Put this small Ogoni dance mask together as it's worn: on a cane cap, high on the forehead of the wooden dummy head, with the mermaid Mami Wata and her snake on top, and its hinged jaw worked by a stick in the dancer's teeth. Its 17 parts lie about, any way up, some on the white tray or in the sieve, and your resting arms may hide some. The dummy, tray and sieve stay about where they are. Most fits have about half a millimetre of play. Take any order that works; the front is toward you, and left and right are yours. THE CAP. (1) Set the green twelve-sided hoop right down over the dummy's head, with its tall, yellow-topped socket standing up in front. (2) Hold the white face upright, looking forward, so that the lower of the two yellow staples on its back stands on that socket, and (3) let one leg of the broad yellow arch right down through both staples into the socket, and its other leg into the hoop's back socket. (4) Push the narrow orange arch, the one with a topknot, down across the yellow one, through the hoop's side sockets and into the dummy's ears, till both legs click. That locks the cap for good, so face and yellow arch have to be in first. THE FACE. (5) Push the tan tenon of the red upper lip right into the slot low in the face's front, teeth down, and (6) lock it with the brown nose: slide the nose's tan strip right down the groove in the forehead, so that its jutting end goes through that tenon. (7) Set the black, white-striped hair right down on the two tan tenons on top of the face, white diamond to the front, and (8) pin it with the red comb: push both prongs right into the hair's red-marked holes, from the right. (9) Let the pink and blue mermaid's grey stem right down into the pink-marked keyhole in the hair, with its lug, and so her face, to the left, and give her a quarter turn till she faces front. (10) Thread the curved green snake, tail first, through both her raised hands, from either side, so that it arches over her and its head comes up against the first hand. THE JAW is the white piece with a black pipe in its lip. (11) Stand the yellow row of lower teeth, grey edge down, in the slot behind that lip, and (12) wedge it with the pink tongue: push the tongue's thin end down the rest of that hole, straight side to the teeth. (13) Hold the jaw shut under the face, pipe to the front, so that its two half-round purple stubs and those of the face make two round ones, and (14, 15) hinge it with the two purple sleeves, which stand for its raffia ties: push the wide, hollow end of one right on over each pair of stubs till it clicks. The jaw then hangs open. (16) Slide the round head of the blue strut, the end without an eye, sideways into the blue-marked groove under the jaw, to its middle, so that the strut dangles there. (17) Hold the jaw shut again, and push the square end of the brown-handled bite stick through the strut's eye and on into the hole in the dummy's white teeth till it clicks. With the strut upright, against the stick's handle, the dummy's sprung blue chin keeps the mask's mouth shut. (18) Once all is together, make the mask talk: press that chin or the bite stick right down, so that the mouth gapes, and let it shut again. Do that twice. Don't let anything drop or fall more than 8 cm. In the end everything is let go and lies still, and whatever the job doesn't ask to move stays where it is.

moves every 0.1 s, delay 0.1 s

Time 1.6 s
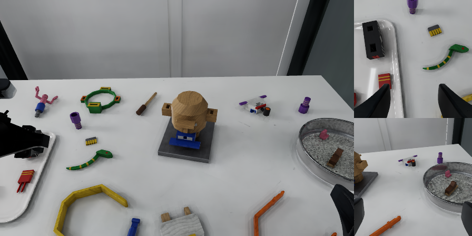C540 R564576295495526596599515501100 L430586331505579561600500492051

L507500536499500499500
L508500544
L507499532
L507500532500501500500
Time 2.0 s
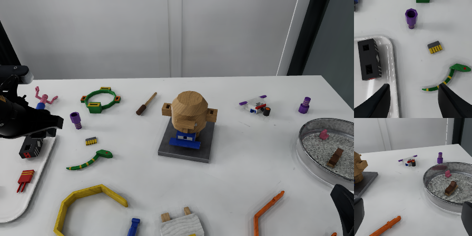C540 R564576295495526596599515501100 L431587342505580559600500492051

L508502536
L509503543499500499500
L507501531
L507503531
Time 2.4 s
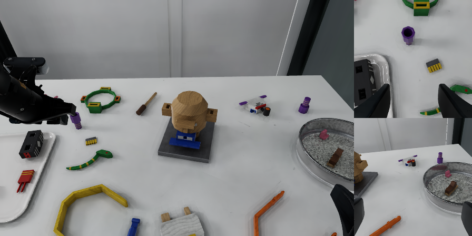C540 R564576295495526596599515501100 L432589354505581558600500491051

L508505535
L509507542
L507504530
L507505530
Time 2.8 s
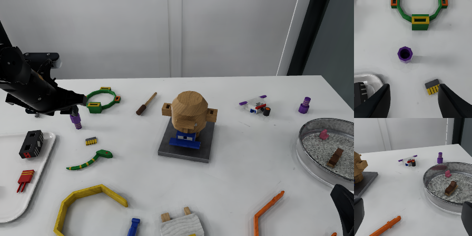C540 R564576295495526596599515501100 L434592366505582558600499492051

L508508534
L509510541
L507507529
L507507526500500500500
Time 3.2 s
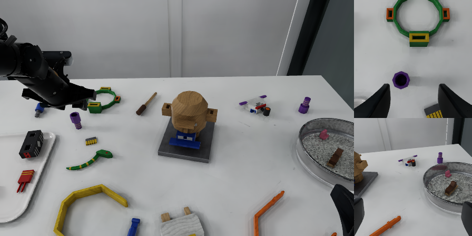C540 R564576295495526596599515501100 L436596376505582557600499492051

L507508526
L507508527
L507507523
L506504518500500500500
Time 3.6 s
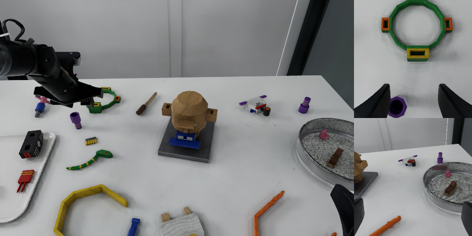C540 R564576295495526596599515501100 L437601384505582557600499492051

L505503515
L505502512499500500500
L504502511
L504502509
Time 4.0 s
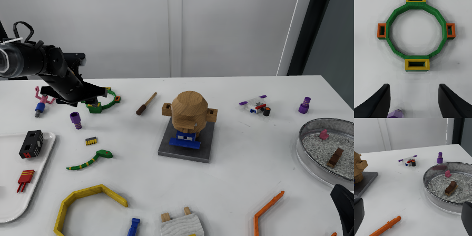C540 R564576295495526596599515501100 L437604388505583555600499492051

L504501509
L505501509500500500500
L505500509
L504498506
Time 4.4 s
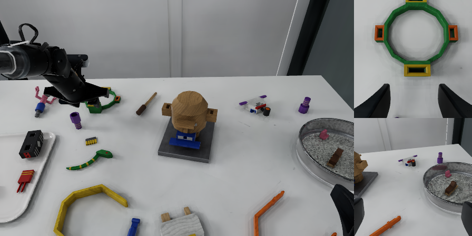C540 R564576295495526596599515501100 L438605390505584555600499492051

L503497504
L503495503
L503495503
L503495503
L503495503
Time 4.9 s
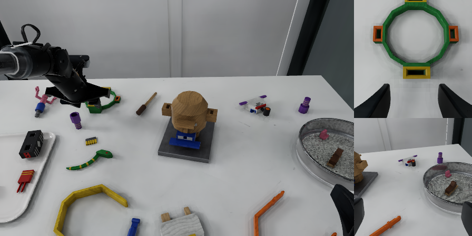C540 R564576295495526596599515501100 L438606391505584554600499492051

L503496502
L502498501
hold
hold
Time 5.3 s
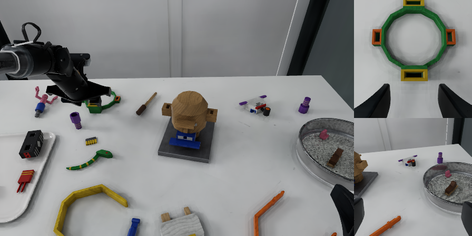C540 R564576295495526596599515501100 L439605391505583555600499492051

hold
L500506505
L500511509501500500500
L501513509
L500513509
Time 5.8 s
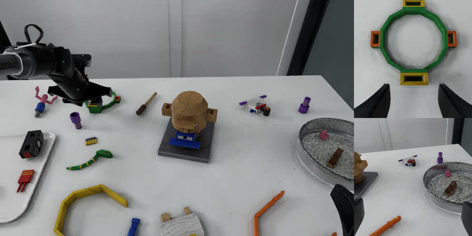C540 R564576295495526596599515501100 L439608393505584554600499492051

L501510509
L501507509
L501505509
L501505509
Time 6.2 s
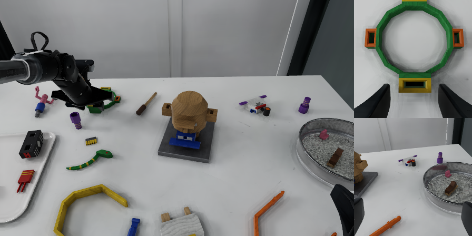C540 R564576295495526596599515501100 L439612395505584554600499492051

L501503507
L501503506
L501503506
L501501506
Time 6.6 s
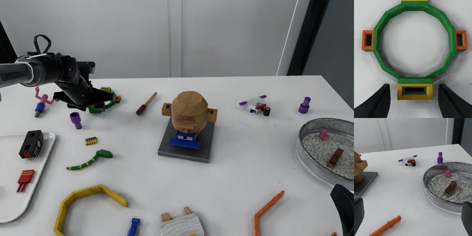C540 R564576295495526596599515501100 L439614396505584554600499492051

L501500505
L501499504
L500498503
L500498503
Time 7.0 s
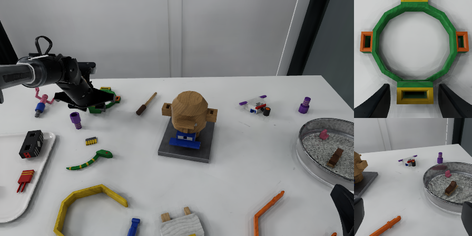C540 R564576295495526596599515501100 L439614396505584554600499492051

L500498503
L501499502
hold
L500500500501500500460
L500500499500500500460
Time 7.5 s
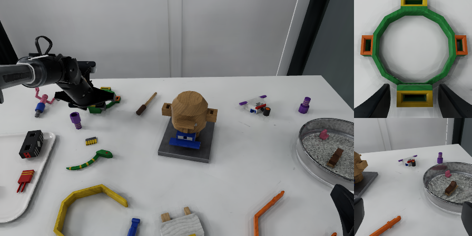C540 R564576295495526596599515501100 L439613397505583556600499492036

L500501499500500500464
L500501498499500500467
L500501498499500500467
L500501499500500500467
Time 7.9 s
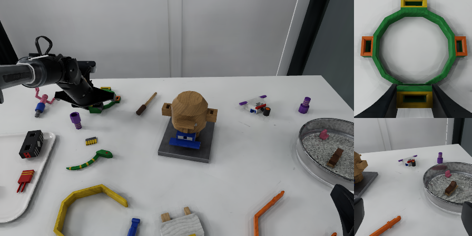C540 R564576295495526596599515501100 L439613397505582556600499492034

hold
hold
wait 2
L500490498499499499490
L501479498500498499490
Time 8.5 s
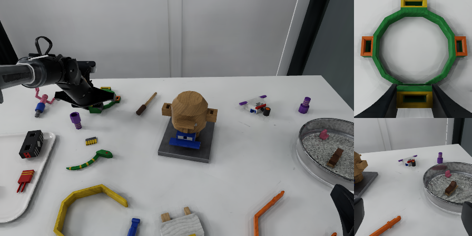C540 R564576295495526596599515501100 L439613397505582556600499492034

L513465492499497498490
L524452488500495497490
L538448482501497497490
L545449478501499497490
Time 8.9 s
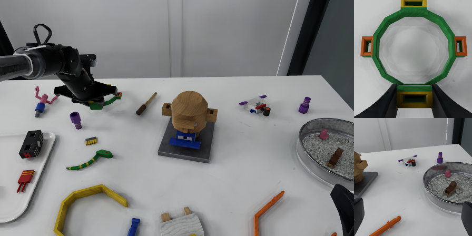C540 R564576295495526596599515501100 L443605394504584554600498496034

L543458478
L538469478500501499490
L533475479499501499490
L519484486
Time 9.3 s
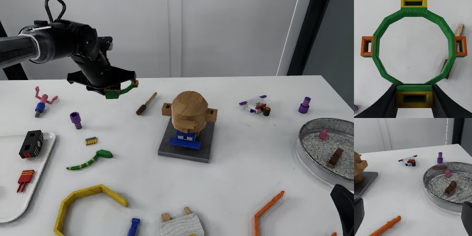C540 R564576295495526596599515501100 L459592387507583555600496494034

L519483486500501499490
L523481484501502499490
L528477481501503499490
L523481486
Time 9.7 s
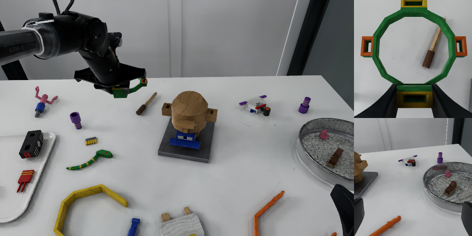C540 R564576295495526596599515501100 L468587381509584554600494492034

L523482486501502500490
L525481484501503500490
L529478481501503500490
L522481487502503499490
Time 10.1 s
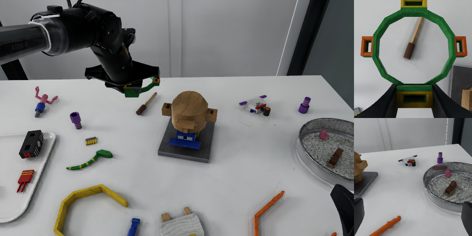C540 R564576295495526596599515501100 L476583375511584553599495488034

L524480487502503499490
L526479485503503499490
L530477481503504499490
L523480487503503499490
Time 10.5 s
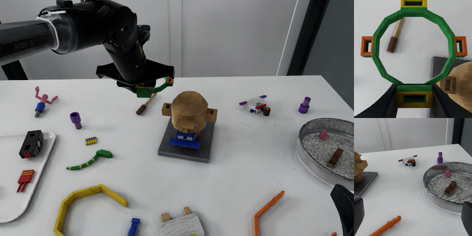C540 R564576295495526596599515501100 L485579369514583553598495483034

L524481486502503499490
L526482484502503499490
L531480481503504500490
L524483486503503499490
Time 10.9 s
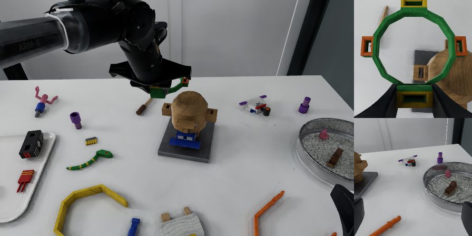C540 R564576295495526596599515501100 L493577364516583553598495479034

L522486487502503500490
L520489488
L519490488501502501490
L519494488
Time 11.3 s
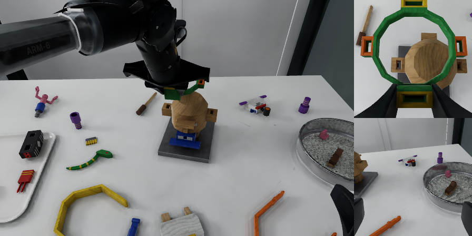C540 R564576295495526596599515501100 L501574359517583554597496475034

L515496491
L509501495501500501490
L505504499501499502490
L503506501
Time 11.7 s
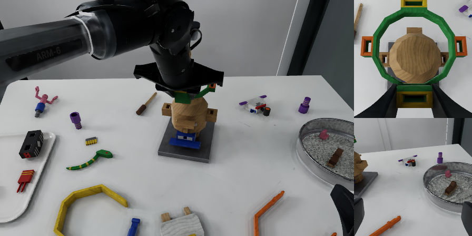C540 R564576295495526596599515501100 L506574355518583553596497473034

L502508501
L502508501499499501490
L502508501
L502506501
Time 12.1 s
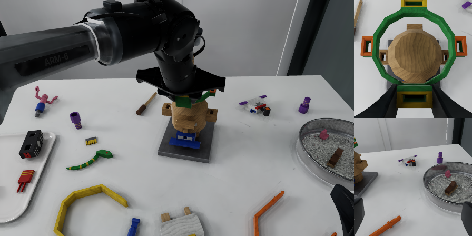C540 R564576295495526596599515501100 L506576355515583553597498474034

L502502501
L503500502
L502499502
L502499503
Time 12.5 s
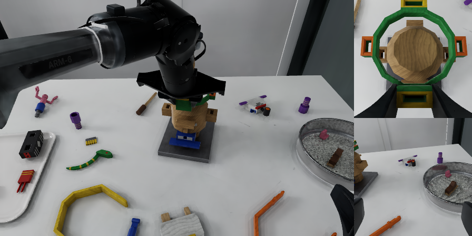C540 R564576295495526596599515501100 L507578354515584552597498475034

L502499503
L502499502
L501499502
L501498501
L501498501
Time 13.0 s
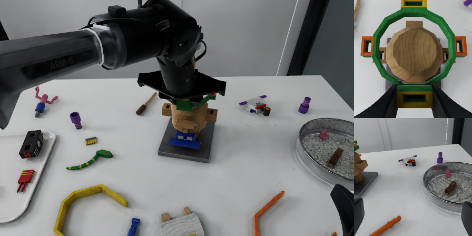C540 R564576295495526596599515501100 L507578355515584553597499475034

hold
hold
L501502500
L501505500501500500490
L500506499
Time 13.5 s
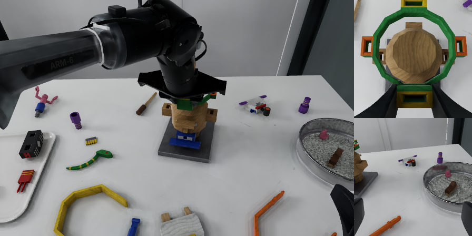C540 R564576295495526596599515501100 L507578355516583554597498475034

L499507498
L499506498
L499503498
L499503498
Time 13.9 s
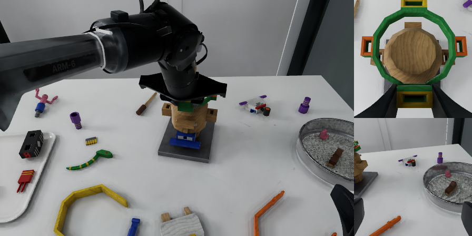C540 R564576295495526596599515501100 L507579355516583554597498475034

L498503498
L498503498
L498503498
L499502499
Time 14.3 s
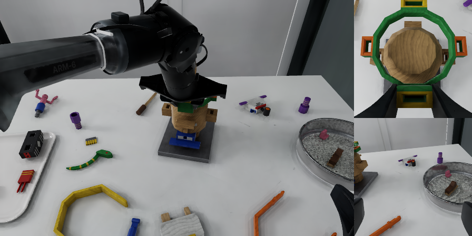C540 R564576295495526596599515501100 L507580355515583554597499475034

hold
hold
L500501500
L500502500
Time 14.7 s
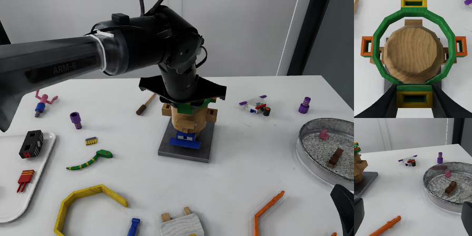C540 R564576295495526596599515501100 L507580355515583553597499475034

L500502500
L500502500
L500504500
L500506500
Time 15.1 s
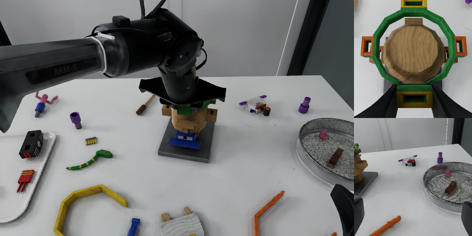C540 R564576295495526596599515501100 L507582355515583553597499475034

L500505500
L500506500
L500507500
L501506500
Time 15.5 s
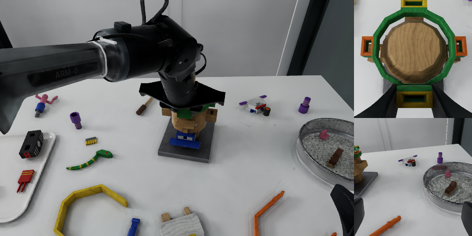C540 R564576295495526596599515501100 L507584355515583553597499475034

L501506501
L501506501
L501507500
L500509500
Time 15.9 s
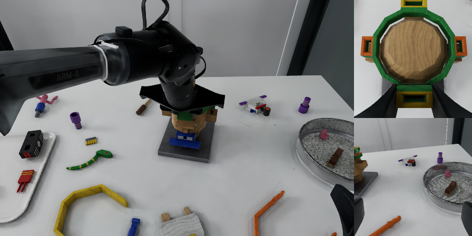C540 R564576295495526596599515501100 L507585355515583554597499475034

L500510500
L500509500
L500509500
L500508500
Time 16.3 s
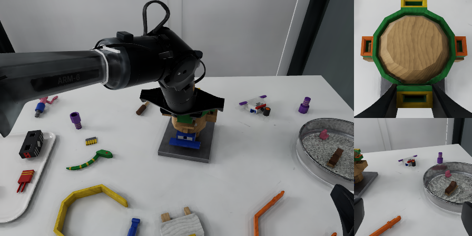C540 R564576295495526596599515501100 L507587355516583554597498475034

L500509500
L500509500
L500508500
L500507500
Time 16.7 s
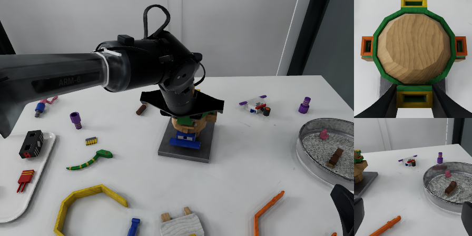C540 R564576295495526596599515501100 L507588355516582554597498475034

L499506500
L499505500
L500505499
L500504500
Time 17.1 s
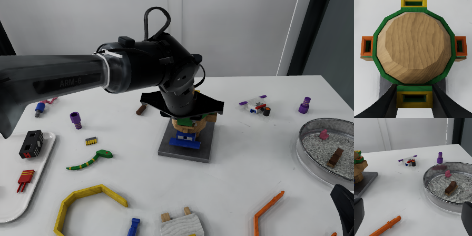C540 R564576295495526596599515501100 L507589354516583554597498475034

L499503500
L499502500
L499502500
L500502500
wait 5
L499500500500500500517
L499498500500500500517
L498491495500500500514
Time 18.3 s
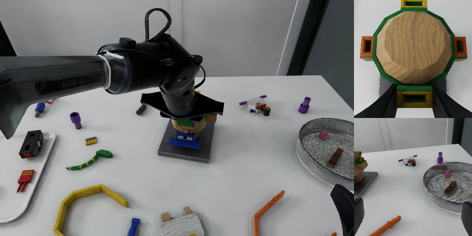C540 R564576295495526596599515501100 L507590355515583554597499474042

L497481490
L496475487500503501500
L496470486500507502500
L493476486499514505500
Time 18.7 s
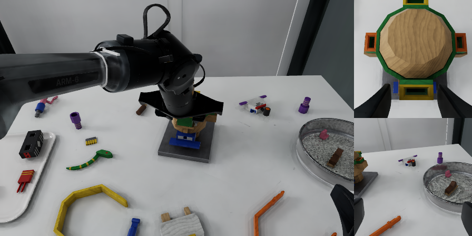C540 R564576295495526596599515501100 L506586352514584553596501473050

L489481486497519507500
L481489484495521509500
L471494484494521510500
L464500482492519510500
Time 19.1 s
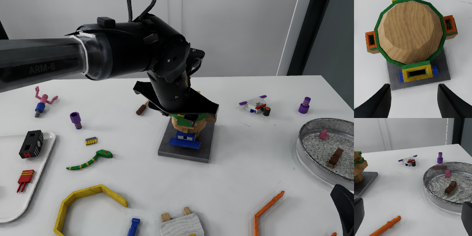C540 R564576295495526596599515501100 L501584347517588545587507452050

L461502480492519510500
L470500484494514507500
L471502483494512505473
L468505482494512505473
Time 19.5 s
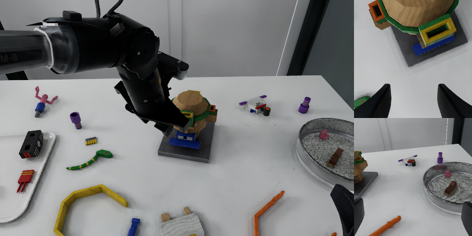C540 R564576295495526596599515501100 L491586343515593535577511438043

L466506482493512505486
L465508482493513506500
L465509481493513505500
L464510479493513505500
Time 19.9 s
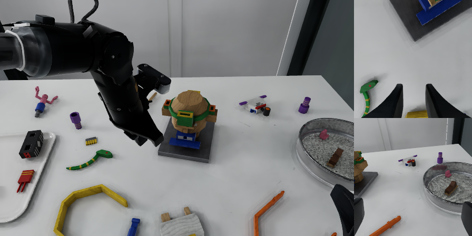C540 R564576295495526596599515501100 L480591337513596525568510427023

L475505485495509503500
L476506485496509503500
L473509483495510503500
L467513481494512503500
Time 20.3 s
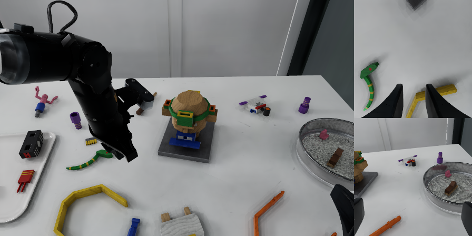C540 R564576295495526596599515501100 L469596331509599515557507418023

L477508487496509502500
L481507489497509501500
L483506490498509500500
L482507489497510500500
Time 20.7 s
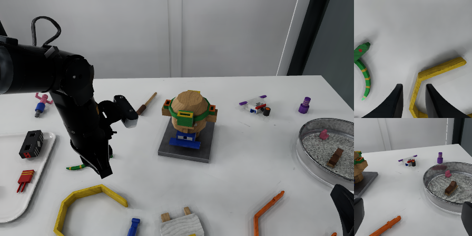C540 R564576295495526596599515501100 L460600326506600507548503412023

L483506491497509500500
L488503493499507500500
L491502494499507499500
L493502495500507499500
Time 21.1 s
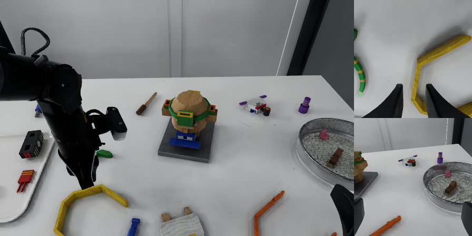C540 R564576295495526596599515501100 L455603323505600502540500408023

L494501496500508498500
L495501496500507498500
L495500496500507498500
L495500496500506499500
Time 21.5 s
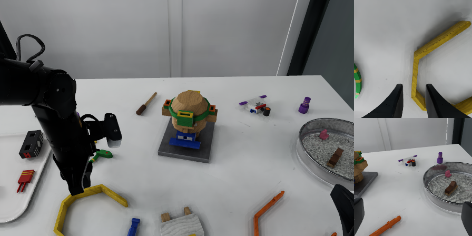C540 R564576295495526596599515501100 L452605321505600499532498405023

L496499497500505499500
L498498498500503498500
L499497499
L500497499
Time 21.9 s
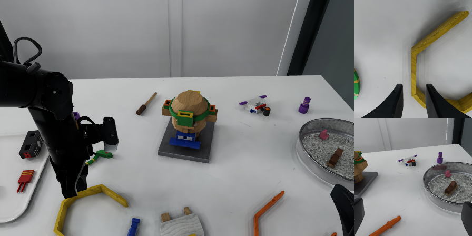C540 R564576295495526596599515501100 L451606321505600498528497404023

L501497499
L501497499
L501497499
L500497500
